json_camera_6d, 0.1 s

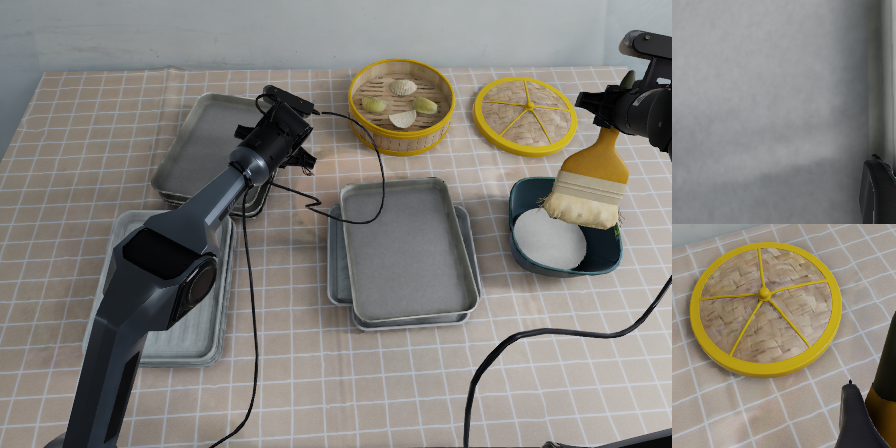R 411 -168 658, 23 -27 94, 95 27 -16, 29. L -119 -133 851, -21 1 98, 91 37 19, 6. Camera 727, 0 -50 -86
{"right": {"position": [0.411, -0.168, 0.658], "rotation": [0.213, -0.925, -0.315, 0.949, 0.272, -0.159], "gripper": 0.029}, "left": {"position": [-0.119, -0.133, 0.851], "rotation": [0.360, -0.929, 0.089, 0.909, 0.371, 0.190], "gripper": 0.006}}

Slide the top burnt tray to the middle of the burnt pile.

{"right": {"position": [0.412, -0.167, 0.659], "rotation": [0.212, -0.925, -0.314, 0.949, 0.272, -0.159], "gripper": 0.000}, "left": {"position": [-0.117, -0.135, 0.849], "rotation": [0.365, -0.927, 0.083, 0.909, 0.374, 0.186], "gripper": 0.000}}
